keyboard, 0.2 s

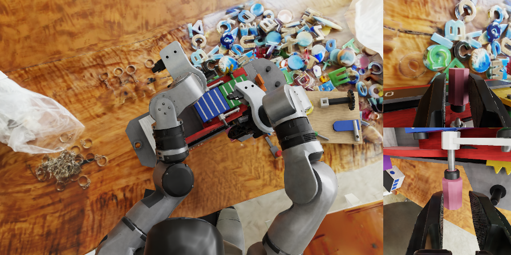R 98 740 158, -49 86 -15, 77 50 39, 23. L 9 742 306, 12 83 55, 82 -39 42, 18. Camera 846, 0 97 23, 100 0 0

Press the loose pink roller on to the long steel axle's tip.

R> r1 x23 L> x18
